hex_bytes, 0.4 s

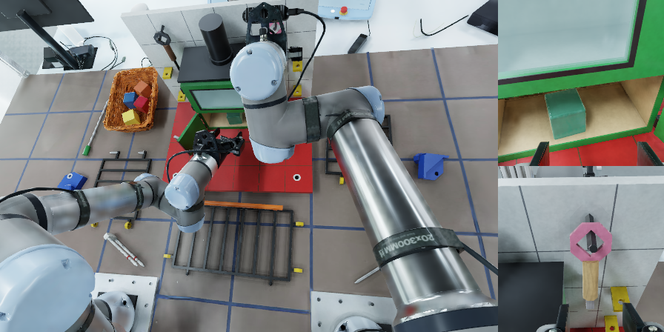R -19 501 512, 7 64 77, 100 -1 -8, 46. L -183 732 430, 24 53 82, 96 0 -28, 73. Camera 895, -15 91 38, 99 16 0

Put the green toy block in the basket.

8008008008008008007A47DA720BAAA33852696418
